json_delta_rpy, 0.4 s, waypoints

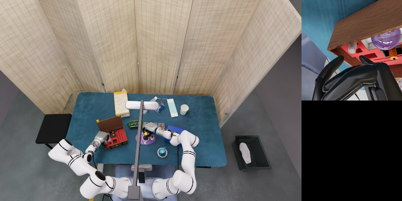R 424 -13 73, -51 57 -65, 75 66 0, 11, tips -20 105 107, -41 116 135, -43 79 93, -54 79 74, -68 84 61. L 352 306 86, -20 -48 -85, 97 -21 -11, 26, tips 30 95 118, 53 119 135, 49 78 87, 63 78 74, 72 83 55. Camera -123 -33 1402, 56 -2 -83, 0 -100 2

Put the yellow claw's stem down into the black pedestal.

{"right": {"position": {"x": 0.0, "y": 0.3, "z": -8.7}, "rotation": {"roll": 0.5, "pitch": 0.4, "yaw": 0.0}, "grip": 0.00, "thumb": {"thumb_x": -0.1, "thumb_y": -0.1, "thumb_z": 0.2}, "middle": {"middle_x": 0.0, "middle_y": 0.0, "middle_z": -0.1}, "ring": {"ring_x": 0.1, "ring_y": 0.0, "ring_z": -0.1}}, "left": {"position": {"x": -0.3, "y": 0.3, "z": -0.3}, "rotation": {"roll": -0.1, "pitch": 0.0, "yaw": 0.1}, "grip": 0.23, "index": {"index_x": 0.0, "index_y": 0.1, "index_z": 0.0}}}
